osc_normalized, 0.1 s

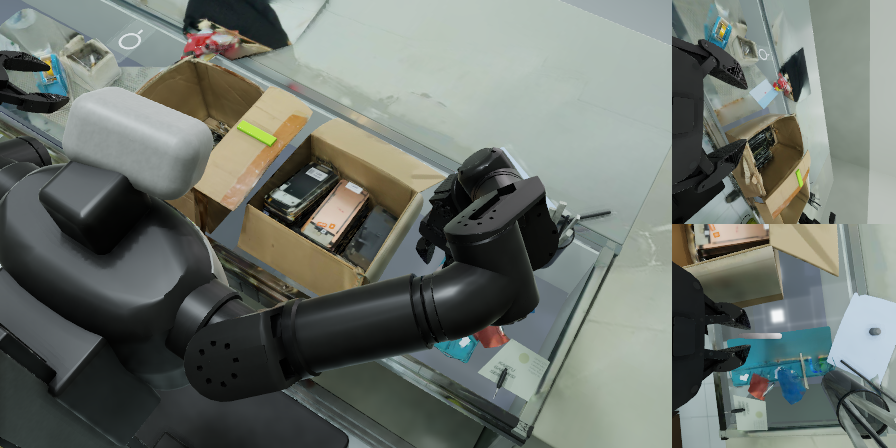R 407 -315 97, -1 0 -100, -13 -99 0, 29. L 269 443 275, 73 -32 -60, -39 -92 1, 92. Camera -163 -460 1216, 42 27 -87, 54 -84 0

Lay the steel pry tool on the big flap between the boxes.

[-0.005, 0.003, -0.024, 0.000, 0.000, 0.000, 0.33, 0.000, 0.000, 0.000, 0.000, 0.000, 0.000, -1.00]
